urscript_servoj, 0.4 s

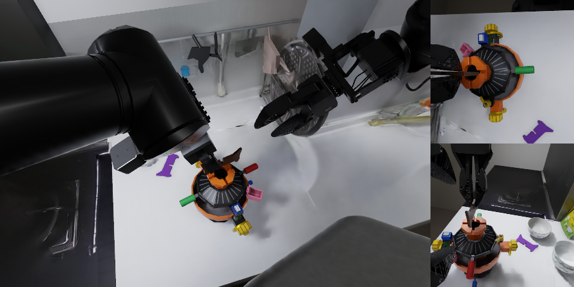R joints -133 -52 128 -85 -168 68 -4, 428 -105 331, 0 77 -63, 18 -62 -76, 92. L joints -150 19 -132 -106 -71 -43 29, 409 12 276, 6 -30 -95, 99 16 1, 6. Camera 143 81 766, 54 -15 -83, -26 -97 0
servoj([-2.3192, -0.9118, 2.2342, -1.4843, -2.9289, 1.1839, -0.0780]) # right
rq_move(0) # right
servoj([-2.6110, 0.3250, -2.3104, -1.8433, -1.2477, -0.7481, 0.5039]) # left
rq_move(239) # left

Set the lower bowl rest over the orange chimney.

servoj([-2.3336, -0.9049, 2.2512, -1.4857, -2.9259, 1.1827, -0.0698]) # right
servoj([-2.5824, 0.3104, -2.2769, -1.8235, -1.1843, -0.8219, 0.4297]) # left
rq_move(255) # left
